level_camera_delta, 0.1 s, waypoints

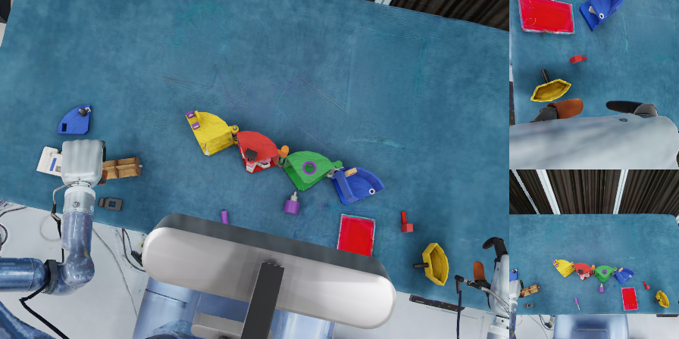R 436 896 -1, -17 85 50, 24 -46 86, 28, tips 3 101 111, -8 125 135, -13 79 74, -29 85 66, -47 88 59. L -347 1038 204, 17 98 5, -8 -4 100, 19, tips -3 103 111, 14 123 133, 23 76 92, 36 81 76, 55 87 71. Camera 1103, 0 98 18, 100 0 0

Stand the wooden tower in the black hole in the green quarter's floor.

R501500499500500500508t500500499i500499500l500500500 L501510499499500500499m500500500
